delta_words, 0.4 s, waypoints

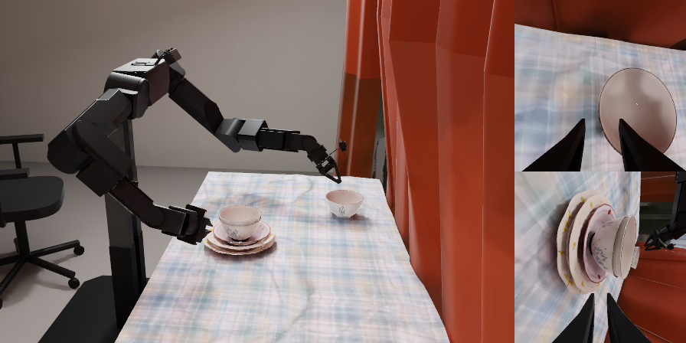R -142 695 1429, 48 48 74, 28 -88 39, 12. L 293 705 1842, 62 72 -31, -13 -29 -95, 34. Camera 813, 0 34 94, 100 0 0

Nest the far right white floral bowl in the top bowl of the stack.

R right 0 tipaway 0 open 1 L right 24 down 42 near 15 tipleft 1
